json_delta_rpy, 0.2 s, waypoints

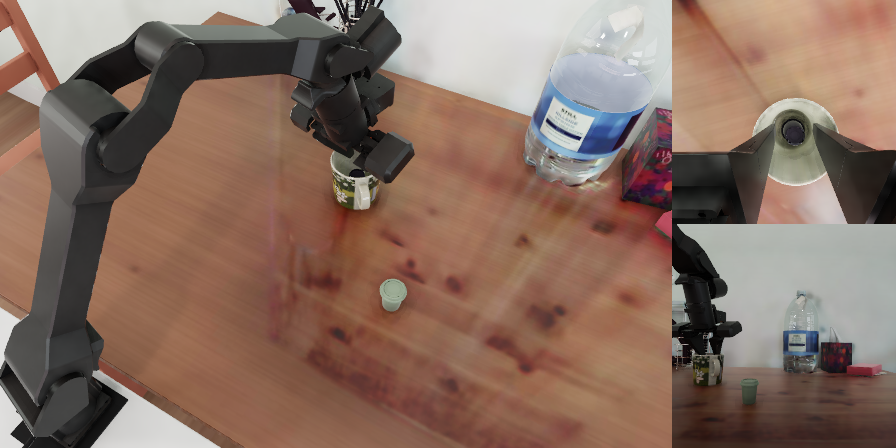R 480 -126 75, 33 -10 -94, -25 -97 1, 39. Camera -17 -358 616, 54 30 -79, 48 -88 0

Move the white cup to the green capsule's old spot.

{"arm": {"position": {"x": 0.2, "y": 2.1, "z": 15.4}, "rotation": {"roll": 0.4, "pitch": 0.4, "yaw": 0.0}}}
